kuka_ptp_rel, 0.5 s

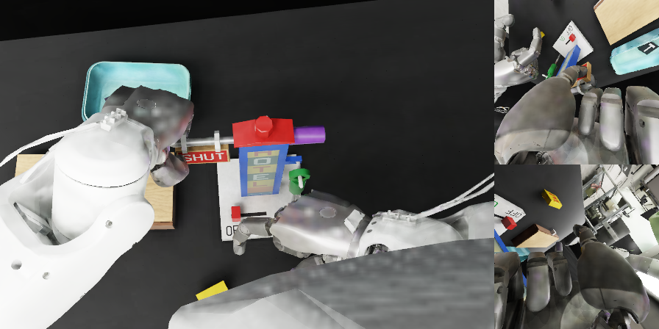R joints 88 -42 -37 113 -85 -32 -15, 284 29 143, -19 63 -76, -96 -29 -1, 41, tips -49 -71 199, -47 -122 200, -24 -79 96, -4 -83 91, 16 -88 80. L joints 59 -47 29 112 -102 38 -37, 432 96 216, -1 -6 -100, 100 -7 0, 9, tips -39 85 192, -41 102 192, -25 76 99, -5 79 94, 14 82 84. Camera 191 54 871, 31 -5 -95, -17 -99 0

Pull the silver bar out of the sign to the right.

R: PTP_REL {A1 3.32, A2 -4.23, A3 -0.02, A4 3.32, A5 1.08, A6 2.50, A7 1.24}
R: GRIP(44.1)
L: PTP_REL {A1 -0.39, A2 -1.07, A3 1.13, A4 0.32, A5 0.02, A6 0.50, A7 1.11}
L: GRIP(6.4)
